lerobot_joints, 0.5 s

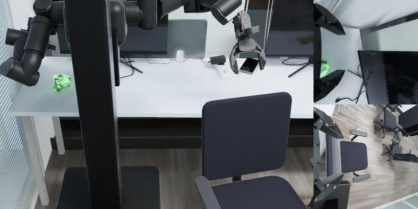R joints -92 -36 -84 -118 66 58 -28, -158 -669 290, -55 -18 -82, -22 97 -7, 108. L joints 54 6 46 -161 23 48 -34, 274 332 211, 81 -20 -56, -25 -97 -2, 108. Camera -1642 -284 1131, 83 1 -56, 1 -100 0
{"right_j1.pos": -92.4, "right_j2.pos": -35.9, "right_j3.pos": -83.6, "right_j4.pos": -118.2, "right_j5.pos": 66.0, "right_j6.pos": 58.5, "right_j7.pos": -28.1, "right_grip.pos": 100, "left_j1.pos": 54.4, "left_j2.pos": 6.4, "left_j3.pos": 45.6, "left_j4.pos": -161.2, "left_j5.pos": 22.7, "left_j6.pos": 48.1, "left_j7.pos": -34.0, "left_grip.pos": 100}

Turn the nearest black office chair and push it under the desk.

{"right_j1.pos": -101.5, "right_j2.pos": -39.1, "right_j3.pos": -96.9, "right_j4.pos": -100.3, "right_j5.pos": 25.4, "right_j6.pos": -1.5, "right_j7.pos": -70.7, "right_grip.pos": 100, "left_j1.pos": 54.4, "left_j2.pos": 6.4, "left_j3.pos": 45.6, "left_j4.pos": -161.2, "left_j5.pos": 22.7, "left_j6.pos": 48.1, "left_j7.pos": -34.0, "left_grip.pos": 100}
